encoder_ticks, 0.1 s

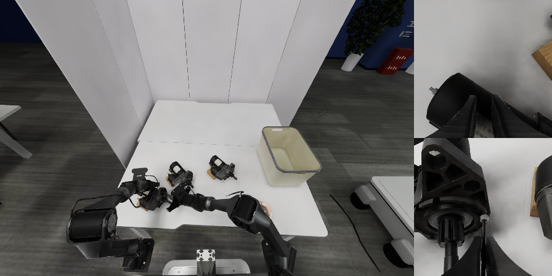R joints 64 129 -77 -7 -11 19, 257 208 61, 33 73 -60, 83 -53 -19, 3. L joints 7 83 -31 -5 13 4, 300 350 95, 49 8 -87, 15 -99 0, 13. Camera -99 9 913, 69 3 -72, 5 -100 2
2775,3518,1173,1964,1921,2259,3,2126,2991,1694,1990,2195,2090,13

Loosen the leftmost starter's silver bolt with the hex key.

2777,3516,1171,2071,1906,1973,0,2126,2996,1700,1989,2208,2090,12
